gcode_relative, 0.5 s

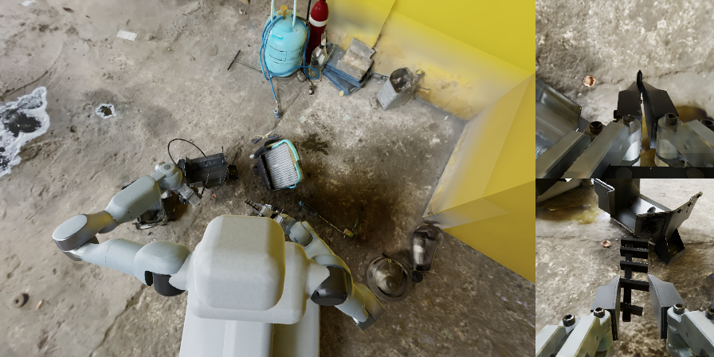R 306 29 208, 46 72 -51, 88 -45 16, 24. L 303 306 222, -11 -15 -98, -79 61 -1, 5. Camera 12 -43 1502, 32 1 -95, 6 -100 1

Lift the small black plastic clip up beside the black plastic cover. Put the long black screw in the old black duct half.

T1 G91 G1 X22.4 Y101.3 Z22.3 A1.2 B-6.1 C13.9 S0.0
T2 G91 G1 X-11.8 Y145.3 Z-1.0 A0.2 B-0.3 C-5.4 S0.0
